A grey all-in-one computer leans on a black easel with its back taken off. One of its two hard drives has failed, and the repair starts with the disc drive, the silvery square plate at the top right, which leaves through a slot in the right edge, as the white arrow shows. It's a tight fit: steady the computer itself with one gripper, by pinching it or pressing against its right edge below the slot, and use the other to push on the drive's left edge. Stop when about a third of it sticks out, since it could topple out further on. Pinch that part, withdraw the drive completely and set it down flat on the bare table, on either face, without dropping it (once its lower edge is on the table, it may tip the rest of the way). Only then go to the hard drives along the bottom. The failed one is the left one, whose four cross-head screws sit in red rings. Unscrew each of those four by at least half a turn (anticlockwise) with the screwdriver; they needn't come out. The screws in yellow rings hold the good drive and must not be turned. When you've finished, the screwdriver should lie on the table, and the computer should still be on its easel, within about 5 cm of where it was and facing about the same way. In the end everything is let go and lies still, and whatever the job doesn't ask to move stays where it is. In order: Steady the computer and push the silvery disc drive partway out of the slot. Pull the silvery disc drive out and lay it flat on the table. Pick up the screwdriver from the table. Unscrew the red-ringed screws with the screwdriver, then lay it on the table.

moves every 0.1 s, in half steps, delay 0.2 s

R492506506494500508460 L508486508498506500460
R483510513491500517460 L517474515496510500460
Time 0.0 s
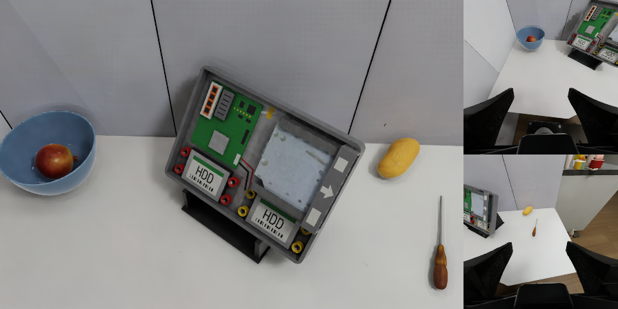C553 R593623269516549586598501481100 L424638277495560580600501506100

R471516522483500527460 L528452529496518500460
R465520528480500533477 L540434542496526498460
R473514522483500527490 L536444536500522498460
R473510522485502527500 L538444542500522498466
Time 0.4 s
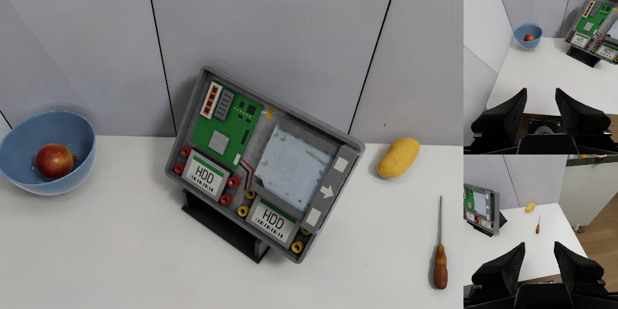C553 R589626272509557581598511481045 L426634280499564577600502499034

R469510522484504529500 L543444548498522498482
R473506520487502525500 L538448544500520496500
R471506522485504527500 L541448550500520496500
R471506524484506529500 L545448556500520496500
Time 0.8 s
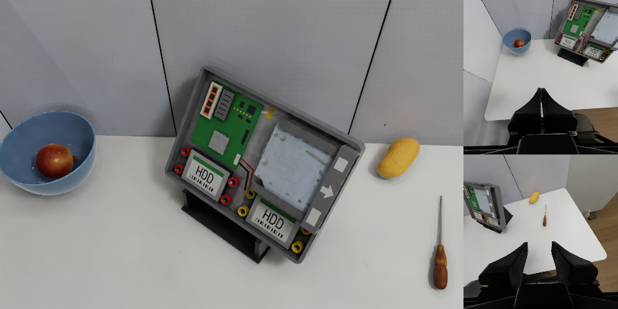C553 R584629275500566575594525478043 L432627286508566575599502487000

R475504519485504525500 L541456550500518496500
R473504520485506525500 L545458554502518496500
R471506522484508529500 L549458559500520496500
R475504519485504523500 L541462554500514496500
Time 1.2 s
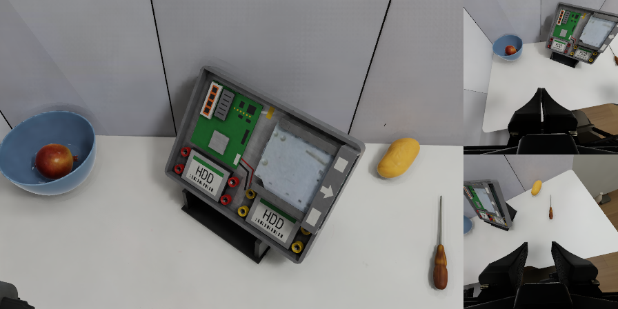C553 R581632277493572569589535472043 L438621294517568571597500477000

R473506520483504525500 L539464558502514498500
R471506520481506527500 L546466564500516496500
R475506517485506523500 L541470556502514496500
R473504518483510523500 L549472557502516494500
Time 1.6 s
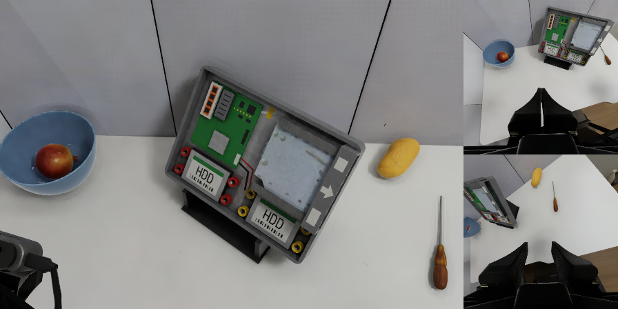C553 R576634280484577561582545464043 L444617303522570568595500469000

R475504523483512525500 L554474563500516494500
R483502523487512519500 L547478553502514496500
R483502523485510521500 L551482557502516494500
R475502525483512525500 L556484563502516494500
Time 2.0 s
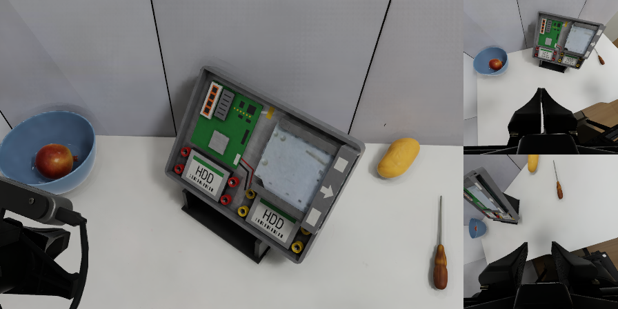C553 R572636282476581553573552454043 L451615312528571564592498461000

R479502521485510523500 L549484555502514494500
R477502521483512523500 L553486557502514494500
R475502523481512525500 L557492561500514494500
R479502521485510521500 L551490551502512494500
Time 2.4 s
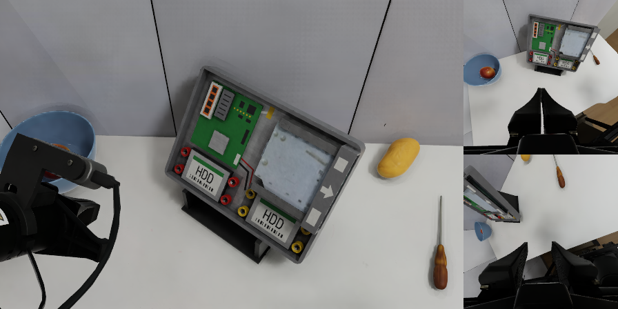C553 R568638285468582547563555445043 L457615321534573560589496455000

R479502521485512523500 L553494555502512494500
R477504523481514525500 L559498559502514494500
R481502523483512521500 L551496551502512494500
R479502523483514521500 L553502551502510494500
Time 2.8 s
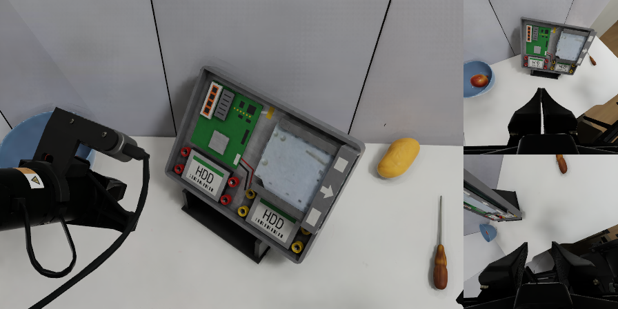C553 R565639287461583541553556436043 L464616329538574556586494449000

R479502525481516523500 L559506555502512494500
R483502523483514521500 L553502547502510494500
R481502525483514521500 L555508549502510494500
R479504527479516523500 L561512553502510494500
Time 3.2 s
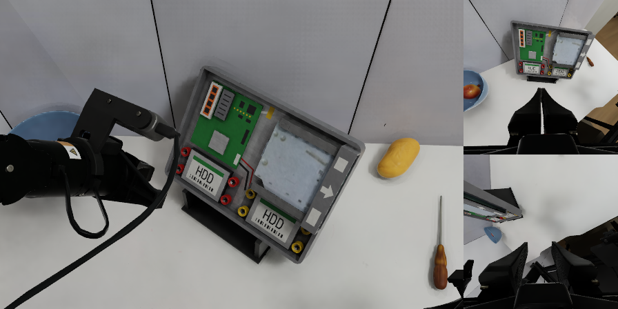C553 R561641290453582534539554425043 L473620338542574552582492444000

R483502523483514519500 L553508545504508494500
R483502525483516521500 L555514545502508494500
R482504529481518523500 L559518549502510494500
R485502525483514519500 L552512541502508494500
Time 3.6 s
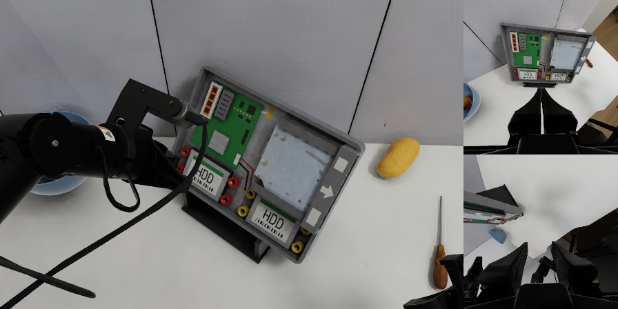C553 R558642292447580530528549418043 L479623344545575549580491440000

R485504527481516519500 L554518543502508494500
R486506531479518521500 L559522545502508494500
R487504527483516517500 L552516539504508496500
R486504529481518519500 L554524539502508496500
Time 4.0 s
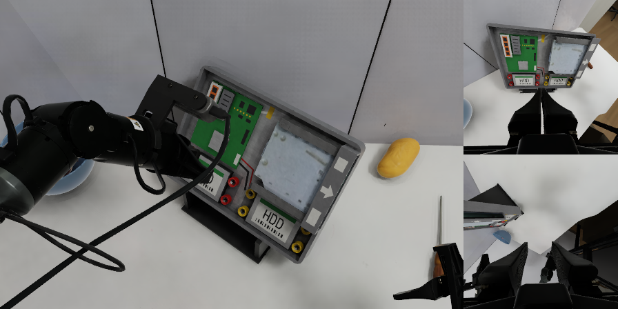C553 R555645296440576524514540409043 L487629352548575545577489437000

R486506531477520521500 L558528541502508494500
R487504527481516517500 L548518533504506494500
R488506529479518519500 L542516528504504494500
R486508533475520521500 L538512528504502494500
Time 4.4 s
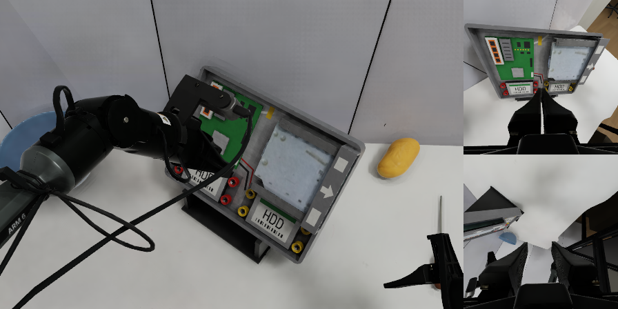C553 R553646299435573521501529404043 L494636357550575542574488433000

R484512537471524524500 L529502522504502494500
R484514539469526526500 L521496513
R486514541469526526500 L514488507
R486516543469526526500 L512486505
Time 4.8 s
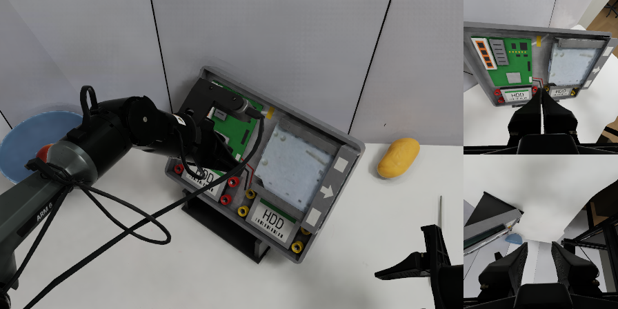C553 R551649303430569519489516402043 L497640360551575542573488433000

R486518543467528524500 L512486505
R486518543467528524500 L512486505
R488520543467528524500 L510490503
R490522543467528524500 L508494502
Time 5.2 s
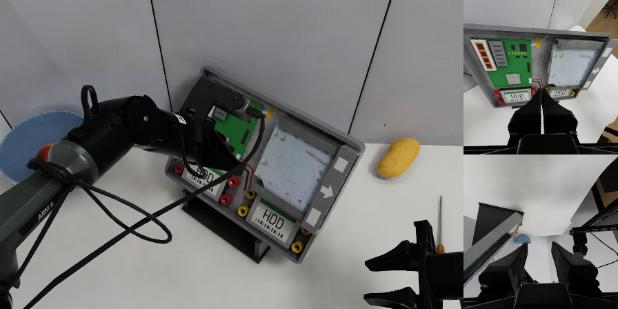C553 R548652308424562518474495404043 L498639360552575542573488432000

R490524543467528522500 L504498502
R490526545467528522500
R490528545467528522500
R490530545465528522500
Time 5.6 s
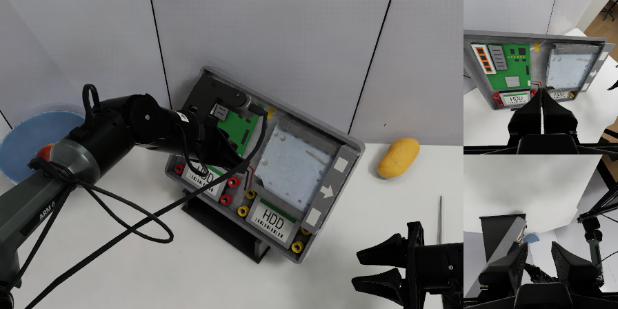C553 R546657315419555519460471413043 L499638361553573543572488432000

R490530541469526520500
R490526537473522516500
R490520531479518513500
R491514523485512511500
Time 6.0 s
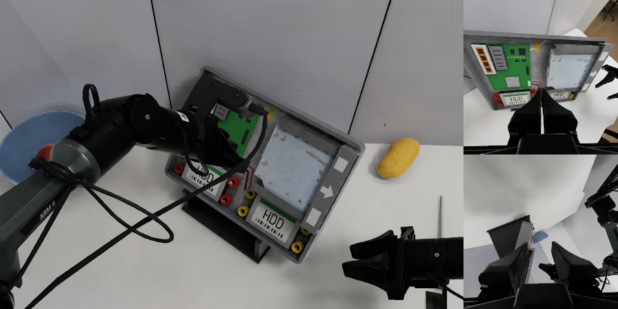C553 R545663321417551522451452427043 L499638361553573543572488432000

R489510519488508509500
R489506517490506507500
R487506515492506506500
R487506515492506506500
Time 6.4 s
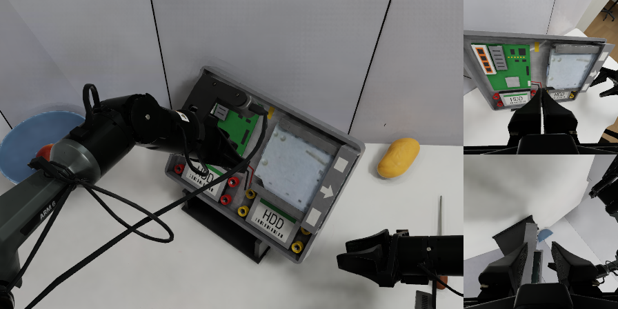C553 R544665324416549524449445434043 L499638361553573543572488432000

R487506515492506506500
R489504515492504504500
R491502511494502504500
R494500506
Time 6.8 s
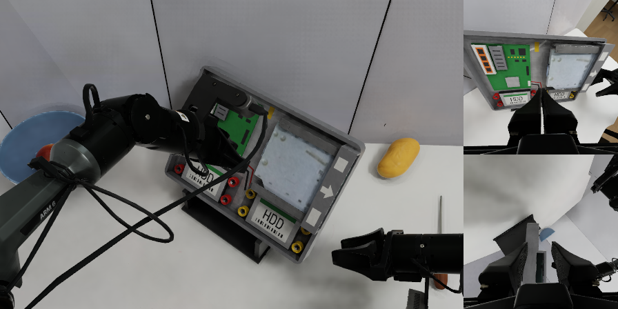C553 R543666326416548525448441438043 L499638361553573543572488432000

R494500502
R494498502
R494498502
R496498502
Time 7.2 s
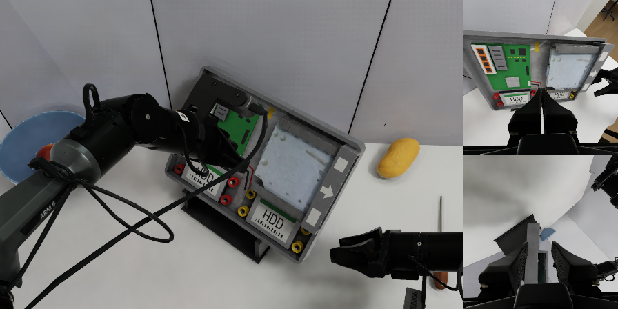C553 R542667326416548524448440439043 L499638361553573543572488432000

R496498502
hold
hold
hold
hold
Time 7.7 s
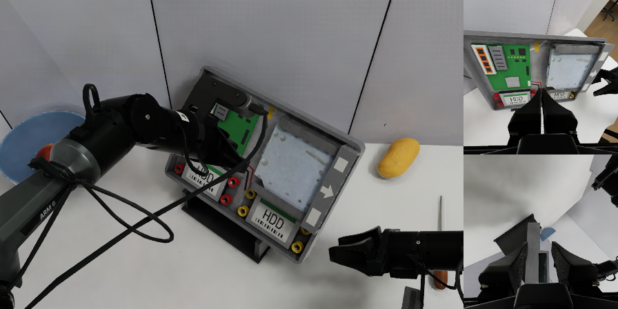C553 R542667327416548524448440439043 L499638361553573543572488432000

hold
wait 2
R482502505 L513514511
R466504510496500504500 L527528523500498502500
R465504514 L542540534
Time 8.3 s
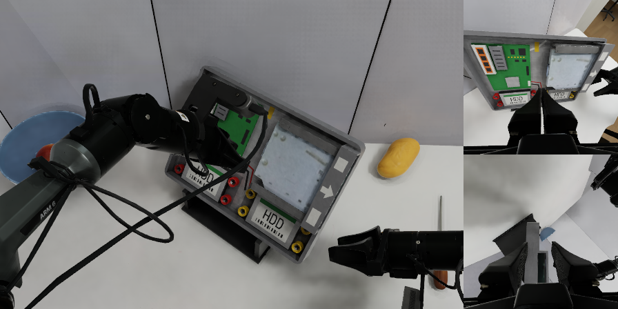C553 R541667327415547524449439439043 L499638361553573543572488432000

R473504518 L548548539
R481504519 L540540538
R485504519 L532532532
R493504512 L517514519
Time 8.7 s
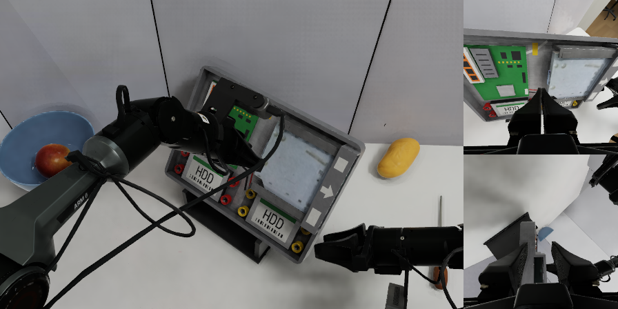C553 R535666329414545522451437440043 L507646367552574542573487432000

R498504508 L507504512
R502504506 L506498500
R504504504 L512496493
R504506504 L519498489
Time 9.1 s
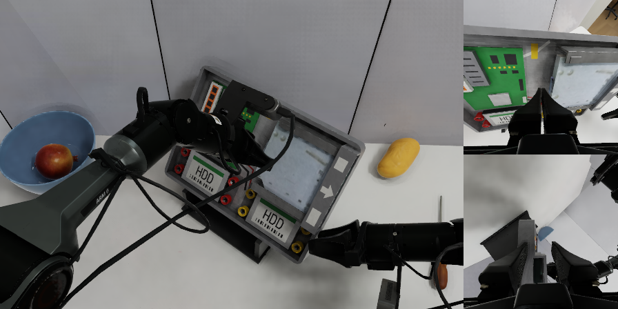C553 R534666330414545522451437440043 L509649369552574542573487433000

R504506504 L521498485
R504504502 L529498476
L534498470
L544498460
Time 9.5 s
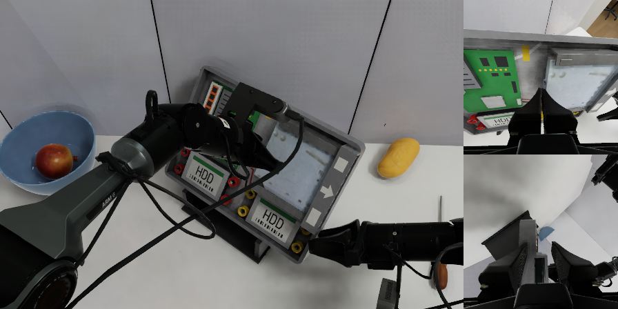C553 R534667330414546523450437440043 L513648368552574543573488433000

L557498449
L571498438498506498500
L582498427496508496500
L592498417496510496500
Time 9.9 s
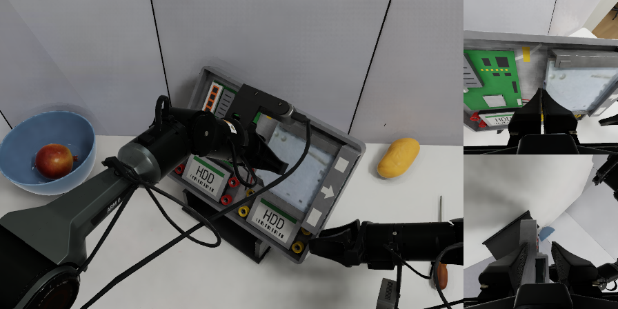C553 R534667330414546523450437440043 L513648368548574547576491436000

L603498406494512494500
L609500400494514494500
L607502400492514494500
R496498500 L580502423494510496500
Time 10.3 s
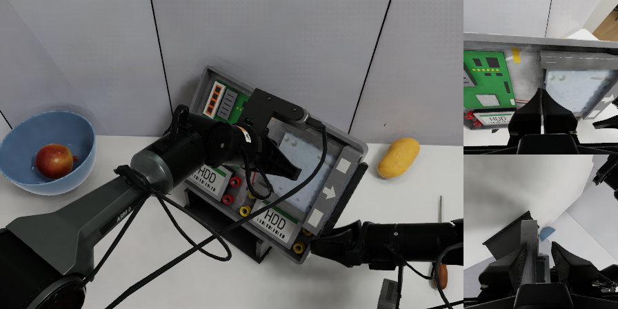C553 R535667330415547523449437441043 L519648364548573548576492436000

R494496502 L549504447494506498500
R494496502 L549504447494508498500
R494496502 L549504447494510498500
R494496502 L532504460494510498500
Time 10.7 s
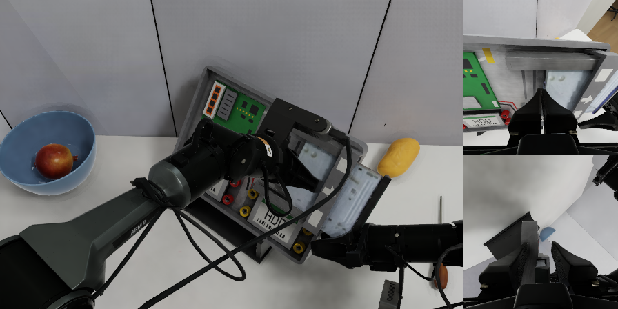C553 R535668330415547523449437441043 L525647359548573548576492436000

R494496502 L518504471494510498500
R494496502 L511504477494510498500
R494496502 L505506482494510498500
R496494502 L499506486494508498500
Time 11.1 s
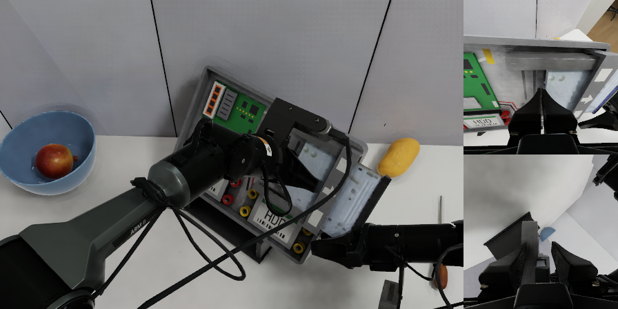C553 R535668330415547523449437441043 L525647360550573547575491435000

R498496502 L495508488494506500500
L491508490494504500500
L488508493
L484508497
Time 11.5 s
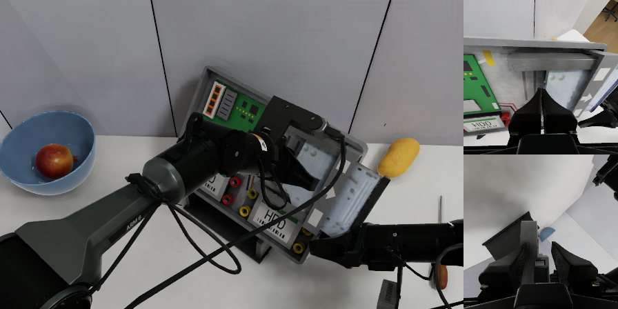C553 R534668330415547523449438441043 L524647360552573545573489433000

L482508501
L480506503
L484504501
L488504499
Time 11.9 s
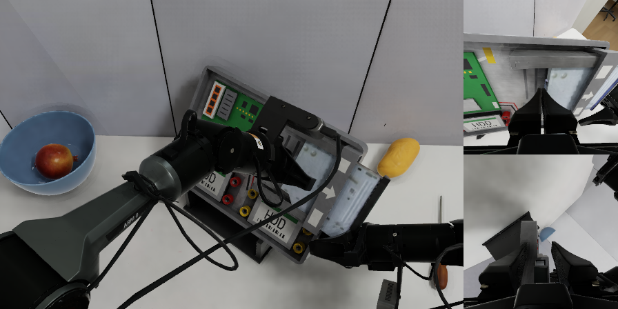C553 R534668330415547523449437441043 L523648360553573544573488432000

L492504496
L492504496
L492504496
L492504496
L494502496
L496500496
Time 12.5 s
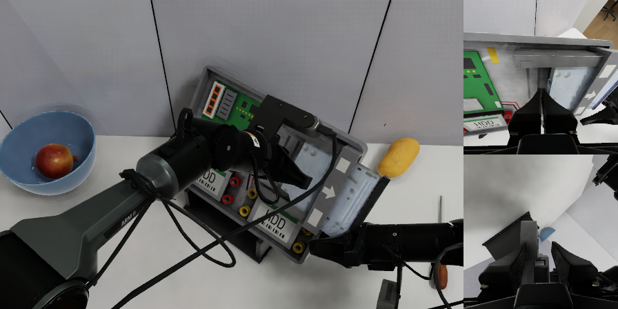C553 R534668330415547523449437441043 L522648360552573543573488432000

L498498498
hold
hold
hold
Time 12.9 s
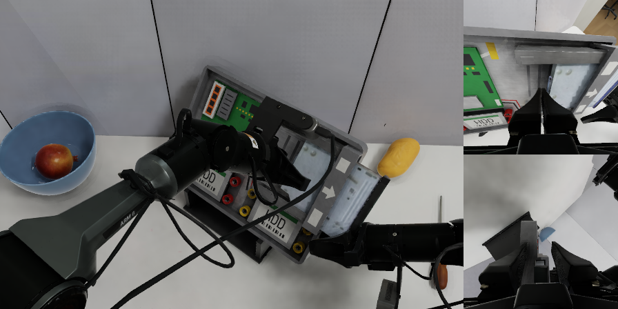C553 R534668330415547523450437441043 L521649360552574543573488432000

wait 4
R516490497 L480488497
R530480496 L458478496502502502500
R536464508 L437460481
R539458516 L422446472
R537464516494500494500 L432450470
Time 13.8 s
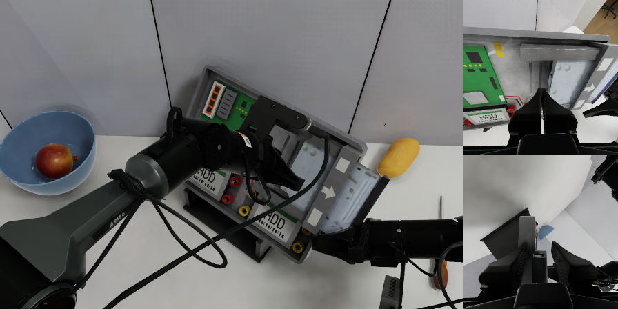C553 R536664331414544524451438439043 L518646359552574543572489432000

R535472514494500494500 L449460475
R526490505492500494500 L475482483
R518506497492502494500 L489496491
R514516491492502492500 L498504494
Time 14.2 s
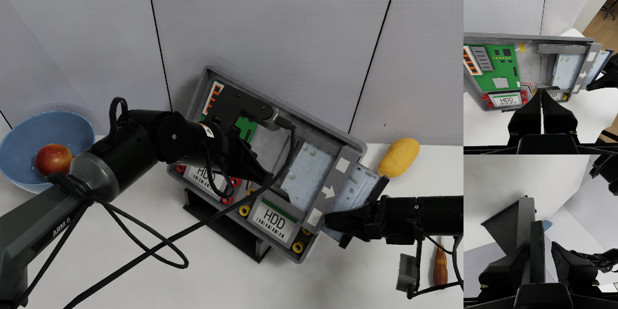C553 R540654337413543524452438438043 L506637355552573544572489432000

R511520489494502492500 L500504496
R512520491494502494500
R512520491496502494500
R510518491496502494500
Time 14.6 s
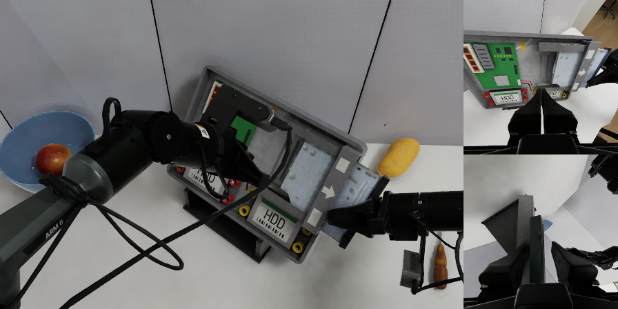C553 R540654336413544523452438438043 L506637355552574543572489432000

R508516494496502494500
R504512496
R502506498
hold
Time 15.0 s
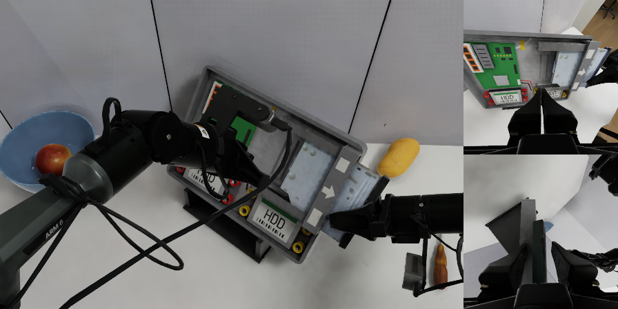C553 R541656336414546523451438439043 L506637354552574543572489432000

hold
hold
hold
R500500500500500502460 L498498496500502502540
R500500500500500502460 L494494492500504502540
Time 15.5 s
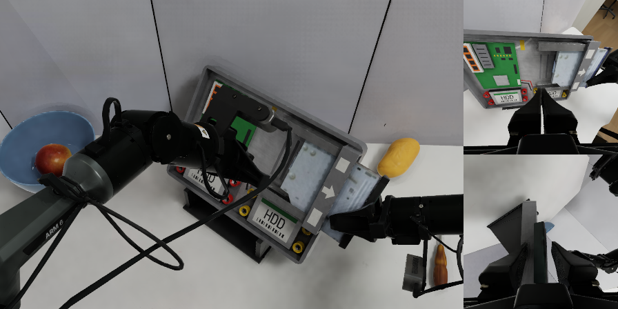C553 R542656335415546523450438440043 L506637354552574543572489432000

R500500500500500500474 L487490487502506504539
R498498498500500502486 L483488483504506504519
R498498498500500502486 L479486479504508504506
R498498498500500502486 L477486475504510506500
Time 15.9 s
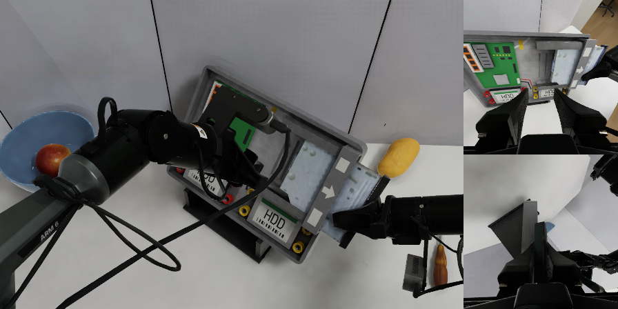C553 R542656336415547524449438440015 L504636352552574542570491430051

R511500487 L474486471504512506500
R525500477 L472484469506512506500
R542500462500500500490 L472486469506512506500
R551502449498500498490 L474486467506512506500
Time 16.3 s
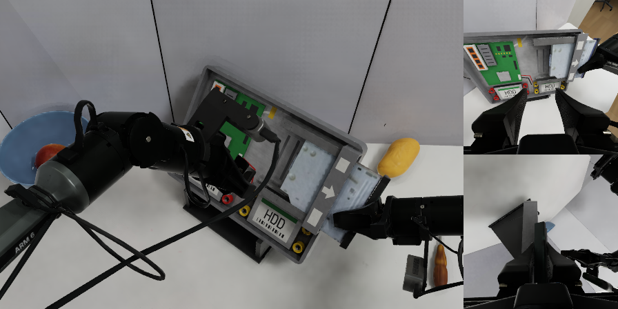C553 R543656335415547525449438441015 L501633349553574541567494426051

R557502437498502494490 L474486467506514506500
R558500433498506492490 L474488465506514506500
R554500429498508492490 L474488465506514506500
R550498431498508492490 L474490465506512506500
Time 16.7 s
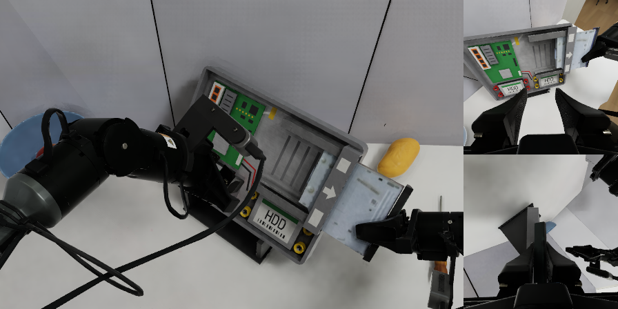C553 R553656327417549528445439443015 L497629342554574540560499420051

R554500455503510488490 L476490465506514506500
R559504479511510481490 L476490465506514506500
R560508507518512471490 L476492463506514506500
R560512527524512463490 L476492463504514506500
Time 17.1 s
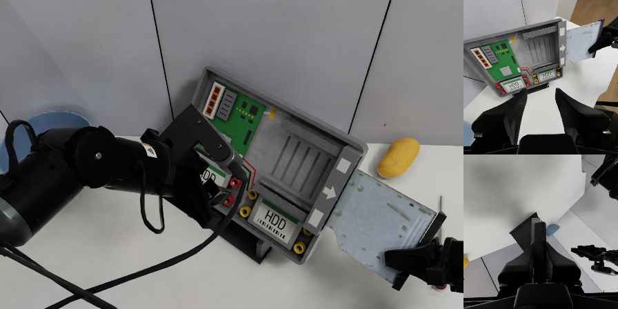C553 R562657318422554533438442448015 L493627336555574539554504416051

R556510541526512459490 L476494463504514506500
R555508547528512456490 L478496463506514506500
R551506547528510456490 L478496461506514506500
R547502550528510454490 L480496461506514506500
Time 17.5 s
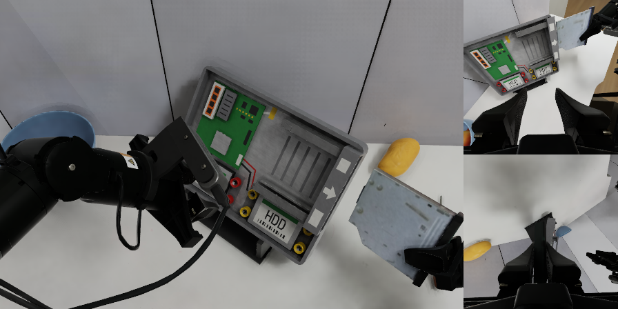C553 R571659322438564545423462448015 L489625330556574536547508412051

R543498550526508455490 L480498463506514504500
R541496552526510455490 L480498463506512504500
R539494552524510455490 L480500463506514504500
R537492552524508455490 L480500463506514506500
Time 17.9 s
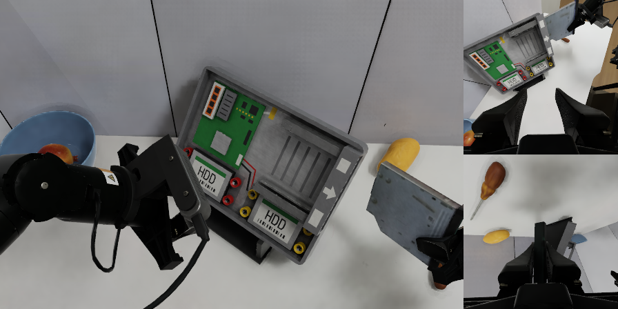C553 R579661329457571556415489448015 L486624324557574535539513409051

R533492548521508453490 L482500463504514506500
R530490544521506453490 L482502461504514504500
R526490541519506451490 L484502465504512504500
R522492537519506449490 L484504467504512504500
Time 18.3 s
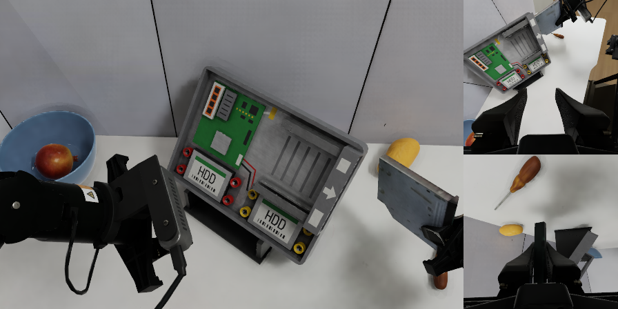C553 R583662335477574564414515451015 L483623317558574534532517407051

R516494531515504449490 L488504473504510504500
R513496525513504449490 L489504475504508502500
R509500520511502449490 L491504480502506502500
R505506514509500447490 L493504484502506502500
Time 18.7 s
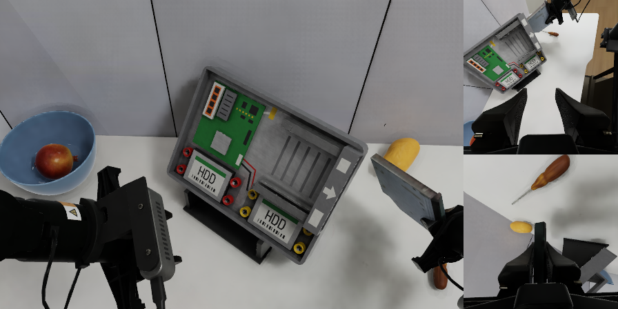C553 R585663339496572569421540453015 L481622312559574532526521406051

R498508508507498446490 L497504490
R494508504505496446490 L498504496
R492508500503494446490 L500504498
R492508494503494448490 L500504500
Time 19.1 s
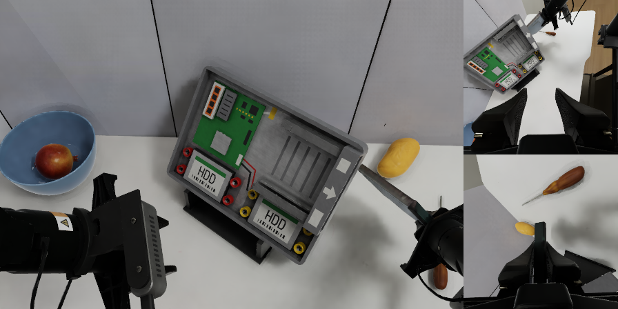C553 R583665339512570570434558452015 L480622311560573532523523405051

R489508489503492448490 L500504500
R487506487503492448490 L498504500
R485504485505490448490 L500504500
R483502483505490448490 L500504500
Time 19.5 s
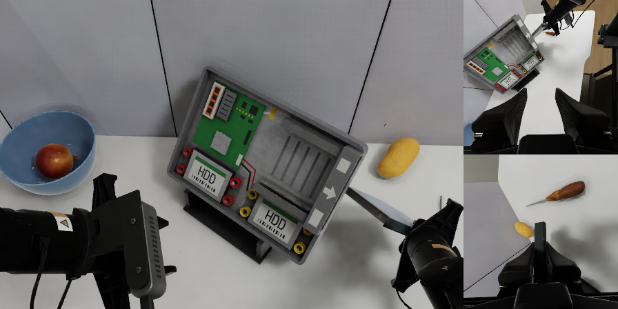C553 R580669336527566571458574447015 L480622310560573532523523405051

R481500481505488448490
R481500479505486448490
R481500477507484448490
R479502477509482449490
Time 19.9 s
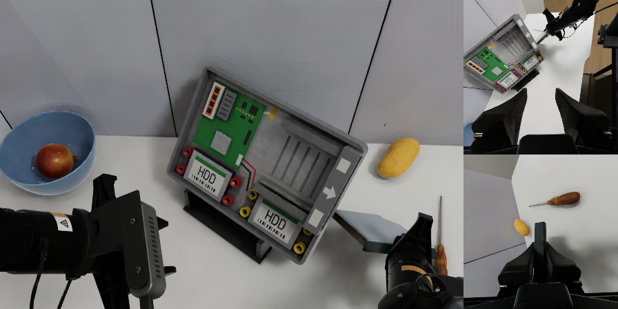C553 R575672332537558573483581444015 L480622310560574532523522405051

R483508483510484457490
R487510489510488467490
R490504499511492479490
R492502506511494487490
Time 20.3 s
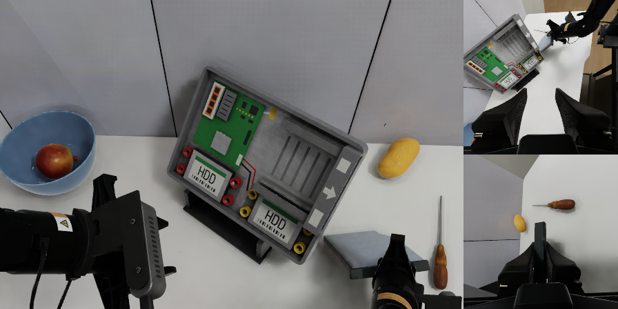C553 R573676327542550576505582443015 L480622310560574532523522405051

R495502510510496491490
R497506510508496494490
R496504508504496494490
R494508506502496494490
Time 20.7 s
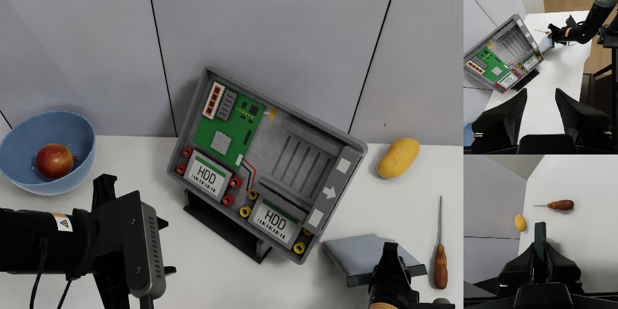C553 R572678327543545578509584446015 L480622310560574532523522405051

R494514506502496494490
R494518504502496496490
R494522504500496496490
R492520504496494496490
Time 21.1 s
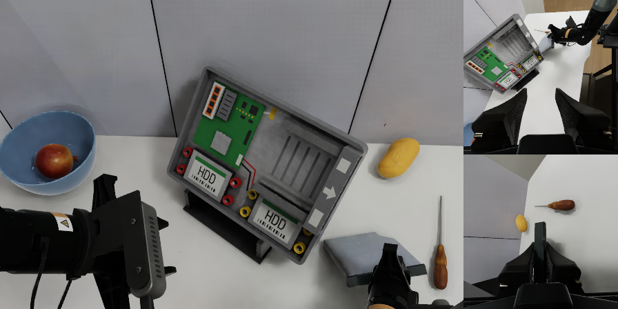C553 R573678327544543579510585449015 L480622310560574532523522405051

R492518502496494496490
R492516502494494496490
R490516501494494496490
R490516501494494494490
